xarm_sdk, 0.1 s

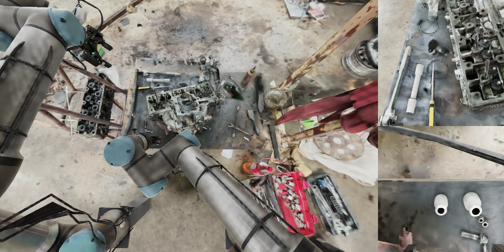R 405 143 126, 34 0 -94, 0 100 0, 73. L 710 297 306, 7 -48 -88, -99 -13 0, 87. Camera 256 -36 792, 31 -1 -95, 2 -100 2
right.set_servo_cartesian([405.4, 142.9, 125.7, -179.8, 19.7, -179.7])
right.set_gripper_position(705)
left.set_servo_cartesian([710.3, 296.9, 306.0, -179.8, -28.8, -82.4])
left.set_gripper_position(847)

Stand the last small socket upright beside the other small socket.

right.set_servo_cartesian([405.4, 144.9, 135.6, -179.9, 19.7, -179.8])
right.set_gripper_position(850)
left.set_servo_cartesian([710.4, 296.9, 305.9, -179.7, -28.8, -82.5])
left.set_gripper_position(850)
